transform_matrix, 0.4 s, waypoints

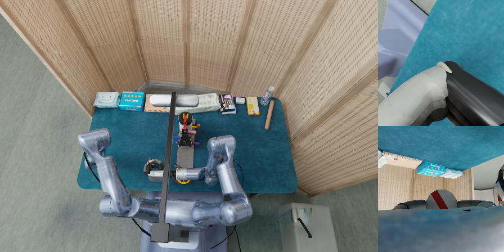R 232 161 283, 75 48 -45, -54 84 0, 41, tips -11 99 124, -23 129 147, -29 85 92, -45 83 82, -60 78 70. L 267 468 138, -26 -28 -92, 73 57 -38, 29, tips -2 93 116, 16 117 143, 19 65 66, 34 65 59, 50 71 53. Camera -83 -48 1322, 46 2 -89, 5 -100 0
right matrix: -0.382 -0.536 0.753 0.232 -0.241 0.844 0.478 0.161 -0.892 0.001 -0.451 0.283; gripper: 0.041; thumb: -0.011 0.099 0.124; index: -0.023 0.129 0.147; middle: -0.029 0.085 0.092; ring: -0.045 0.083 0.082; little: -0.060 0.078 0.070
left matrix: -0.632 0.729 -0.262 0.267 0.773 0.568 -0.284 0.468 -0.058 -0.382 -0.922 0.138; gripper: 0.029; thumb: -0.002 0.093 0.116; index: 0.016 0.117 0.143; middle: 0.019 0.065 0.066; ring: 0.034 0.065 0.059; little: 0.050 0.071 0.053

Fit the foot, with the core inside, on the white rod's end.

right matrix: -0.184 -0.488 0.853 0.238 -0.400 0.830 0.389 0.213 -0.898 -0.269 -0.348 0.317; gripper: 0.000; thumb: -0.011 0.098 0.124
left matrix: -0.529 0.653 -0.543 0.271 0.827 0.254 -0.501 0.365 -0.190 -0.714 -0.674 0.236; gripper: 0.000
